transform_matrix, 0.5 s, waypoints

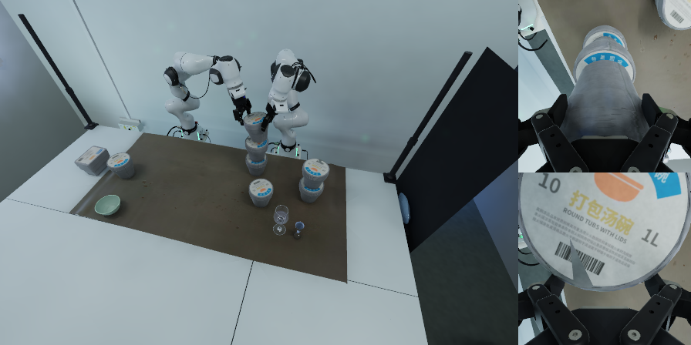R 316 186 396, 6 29 -96, 98 -21 0, 88. L 343 308 399, -6 -28 -96, 98 -22 0, 88. Camera 1379 522 1171, -66 -16 -74, -24 97 0
right matrix: 0.198 0.979 0.059 0.316 0.935 -0.206 0.289 0.186 0.295 -0.002 -0.956 0.396; gripper: 0.088
left matrix: 0.208 0.976 -0.061 0.343 0.937 -0.217 -0.275 0.308 -0.282 0.000 -0.959 0.399; gripper: 0.088

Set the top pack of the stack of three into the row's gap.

right matrix: 0.207 0.976 0.064 0.337 0.927 -0.216 0.306 0.176 0.313 -0.004 -0.950 0.404
left matrix: 0.209 0.975 -0.069 0.359 0.934 -0.220 -0.281 0.277 -0.289 -0.006 -0.957 0.405
